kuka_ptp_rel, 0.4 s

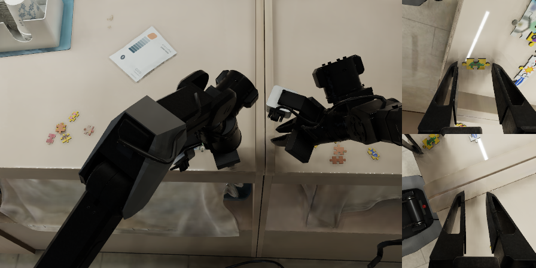R joints 24 139 -78 3 28 -40, 415 -59 56, 22 60 -77, 94 -34 0, 18. L joints -36 158 -124 53 -6 -145, 390 39 15, 3 -10 -99, 95 32 0, 31. Camera 18 -7 862, 44 11 -89, 7 -99 -8

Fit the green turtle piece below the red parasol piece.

R: GRIP(20.0)
L: PTP_REL {A1 -0.04, A2 -0.13, A3 1.55, A4 -1.68, A5 -0.07, A6 -0.05}
L: GRIP(22.0)
